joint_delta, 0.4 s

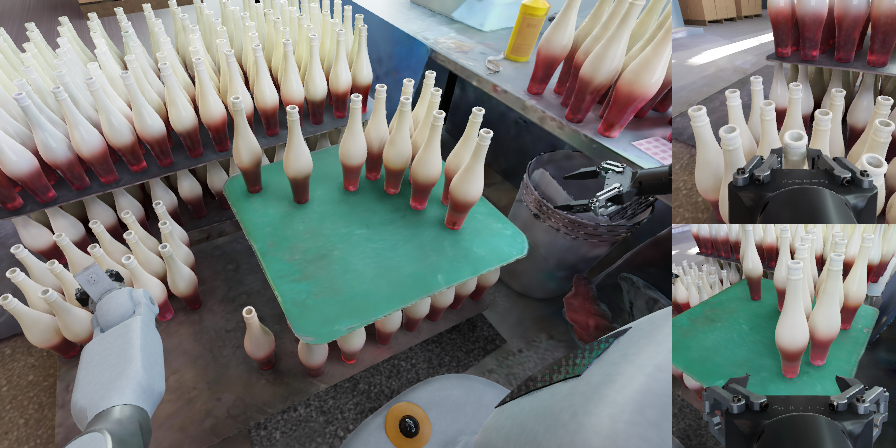R joints -144 49 112 123 58 -30 -47, 304 -444 207, 75 32 -58, 39 -92 0, 102. L joints 4 -56 48 -40 -87 2 -20, 838 439 -15, 87 25 -44, 27 -96 0, 28. Camera 107 237 705, 56 -38 -74, -56 -83 0

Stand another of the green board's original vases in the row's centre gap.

L508482501534502489517472
